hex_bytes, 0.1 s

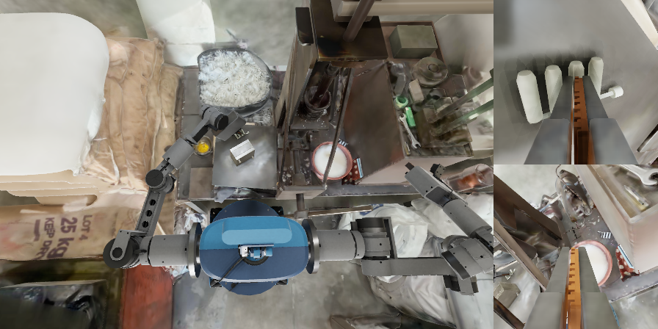R 503 717 216, -6 62 78, 85 44 -29, 0. L -22 1111 507, 42 90 13, 76 -43 49, 0. Camera 1223, 1 96 30, 100 -1 0

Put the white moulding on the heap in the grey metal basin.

800800800800800800FFF8107F77FA800800800FFF
